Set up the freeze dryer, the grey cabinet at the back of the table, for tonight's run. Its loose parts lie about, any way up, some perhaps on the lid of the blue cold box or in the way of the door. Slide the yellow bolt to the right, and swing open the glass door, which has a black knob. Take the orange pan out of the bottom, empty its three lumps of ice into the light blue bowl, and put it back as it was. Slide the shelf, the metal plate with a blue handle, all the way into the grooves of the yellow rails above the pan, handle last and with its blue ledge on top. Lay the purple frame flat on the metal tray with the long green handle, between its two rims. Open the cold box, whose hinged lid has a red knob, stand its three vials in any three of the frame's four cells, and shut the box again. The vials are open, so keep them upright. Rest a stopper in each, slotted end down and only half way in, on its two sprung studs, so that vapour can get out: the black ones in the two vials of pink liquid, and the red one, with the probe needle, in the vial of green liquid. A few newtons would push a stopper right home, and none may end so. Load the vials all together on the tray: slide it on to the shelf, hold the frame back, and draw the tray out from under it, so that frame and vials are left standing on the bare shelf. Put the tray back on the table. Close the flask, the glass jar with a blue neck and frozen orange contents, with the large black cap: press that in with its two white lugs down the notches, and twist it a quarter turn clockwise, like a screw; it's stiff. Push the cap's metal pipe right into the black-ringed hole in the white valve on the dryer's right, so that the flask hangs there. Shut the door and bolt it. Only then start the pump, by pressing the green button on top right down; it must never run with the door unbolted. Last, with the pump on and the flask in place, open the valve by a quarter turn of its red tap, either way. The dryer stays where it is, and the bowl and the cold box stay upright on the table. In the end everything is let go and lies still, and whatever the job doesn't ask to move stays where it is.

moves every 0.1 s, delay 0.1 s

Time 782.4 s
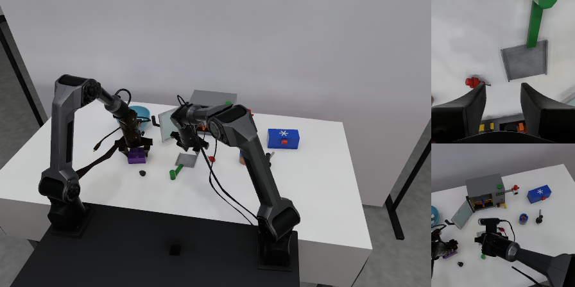C541 R480701470510595530409497541038 L422717487501599515400501503069

L500500500500500500494
L500500500500500500494
L500500500500500500504
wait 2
R512497504500503500500 L500487499
R524495508500506500500 L500474499
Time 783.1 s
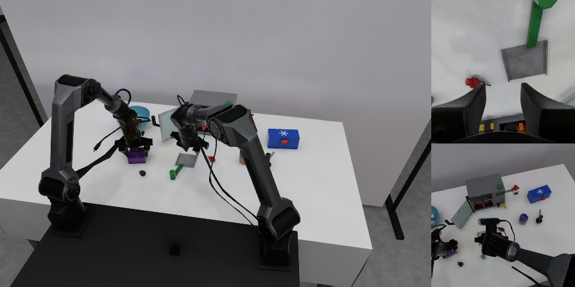C541 R481700470510595530409497541038 L422717487501599515400501503069

R536493513500509500500 L510466498500502500500
R541493515500510500500 L520464497500504500500
R540494513500510500500 L526467498501505499500
R538494512501509500500 L535471497502506498500
